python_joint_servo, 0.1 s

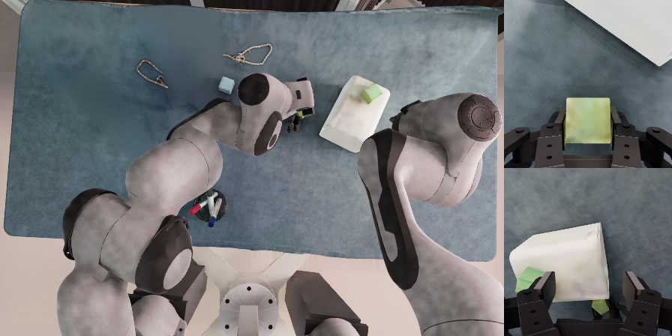R joints -3 0 1 -126 7 131 67, 548 -260 261, 8 9 -99, -87 49 -3, 58. L joints -1 46 -25 -104 -2 160 14, 623 -73 31, 10 -36 -93, -96 -28 1, 32. Camera 365 20 1170, 8 1 -100, 12 -99 0
right.servo_j([-0.056, -0.002, 0.010, -2.207, 0.130, 2.280, 1.170])
right.gripper.move(0.058)
left.servo_j([-0.023, 0.809, -0.433, -1.812, -0.041, 2.785, 0.237])
left.gripper.move(0.032)

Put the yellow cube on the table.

right.servo_j([-0.056, 0.097, 0.009, -2.115, 0.147, 2.301, 1.242])
left.servo_j([-0.025, 0.820, -0.430, -1.808, -0.037, 2.794, 0.246])
left.gripper.move(0.058)
